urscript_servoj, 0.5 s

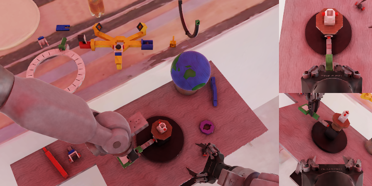R joints 21 33 -107 121 41 -13 12, 376 -91 -48, 43 55 -71, 90 -21 38, 78. L joints 140 57 -66 -118 -125 23 -28, 357 93 -52, 15 -16 -97, -71 -70 1, 20. Camera 99 29 882, 45 8 -89, 18 -98 0
servoj([0.3695, 0.5696, -1.8755, 2.1082, 0.7144, -0.2211, 0.2156]) # right
rq_move(60) # right
servoj([2.4439, 1.0009, -1.1571, -2.0615, -2.1744, 0.4057, -0.4850]) # left
rq_move(205) # left

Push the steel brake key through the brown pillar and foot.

rq_move(59) # right
servoj([2.4311, 1.0595, -1.1480, -2.0231, -2.2104, 0.3901, -0.4582]) # left
rq_move(255) # left
